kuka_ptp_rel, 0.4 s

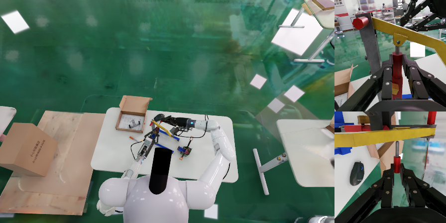R joints 100 -56 -62 47 -54 -59 -78, 569 0 252, 34 81 -48, 20 44 88, 11. L joints -28 73 30 -79 -19 27 102, 507 42 215, 91 -42 2, -41 -90 -11, 18. Camera -116 -36 1495, 52 0 -85, 3 -100 1

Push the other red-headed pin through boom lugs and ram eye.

R: PTP_REL {A1 -0.10, A2 0.13, A3 -0.01, A4 0.41, A5 -0.04, A6 0.16, A7 0.17}
R: GRIP(0.0)
L: GRIP(8.3)
